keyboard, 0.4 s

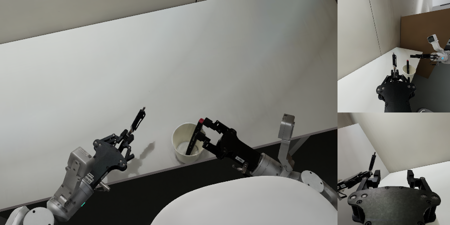R 86 924 331, -84 -18 51, 37 51 78, 47. L -95 911 310, 62 12 78, 78 0 -62, 11. Camera 1125, 0 93 38, 100 0 0

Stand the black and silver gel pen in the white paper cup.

R> a83 r29 w5 k24 q7 l8 x3 L> x11
